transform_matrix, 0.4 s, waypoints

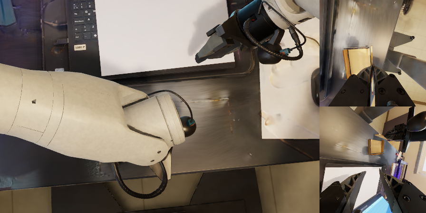R 395 -131 147, -19 67 -71, -20 68 70, 41. L 239 -17 80, 0 -4 -100, -97 -24 1, 2. Camera 145 -15 951, 20 -2 -98, -10 -99 0
right matrix: -0.961 -0.196 -0.195 0.395 -0.276 0.684 0.675 -0.131 0.001 0.703 -0.712 0.147; gripper: 0.041
left matrix: 0.244 -0.970 -0.004 0.239 -0.969 -0.244 -0.041 -0.017 0.039 0.014 -0.999 0.080; gripper: 0.002

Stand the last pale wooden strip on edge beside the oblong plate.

right matrix: -0.961 -0.197 -0.195 0.395 -0.277 0.684 0.675 -0.131 0.001 0.702 -0.712 0.147
left matrix: 0.268 -0.963 0.002 0.236 -0.963 -0.268 -0.003 -0.011 0.004 -0.001 -1.000 0.060; gripper: 0.000
